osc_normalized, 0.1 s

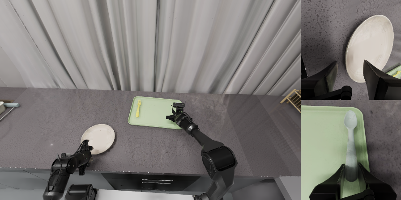R 451 -191 40, 65 -8 -75, -7 -100 5, 22. L 168 296 60, 54 1 -84, 84 0 54, 47. Camera -103 -18 787, 68 2 -73, 5 -100 2

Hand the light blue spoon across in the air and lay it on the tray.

[0.005, 0.008, -0.015, -0.003, 0.004, 0.006, 1.00, 0.006, -0.002, -0.014, 0.004, -0.007, 0.000, 0.05]
